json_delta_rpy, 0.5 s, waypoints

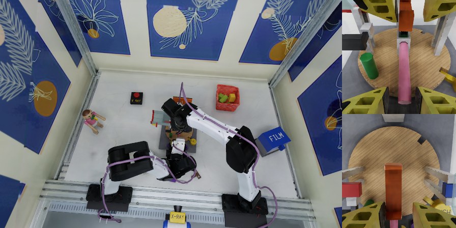R 327 0 92, 30 -4 -95, -4 -100 3, 26. L 262 12 42, 93 -2 -36, -3 -100 -1, 27. Camera -119 40 946, 52 2 -85, 7 -100 2

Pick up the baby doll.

{"right": {"position": {"x": -9.2, "y": 12.7, "z": 69.5}, "rotation": {"roll": 3.1, "pitch": -1.7, "yaw": 3.3}, "grip": 0.29}, "left": {"position": {"x": -29.9, "y": 19.6, "z": 20.5}, "rotation": {"roll": 0.2, "pitch": -0.2, "yaw": 1.3}, "grip": 0.30}}
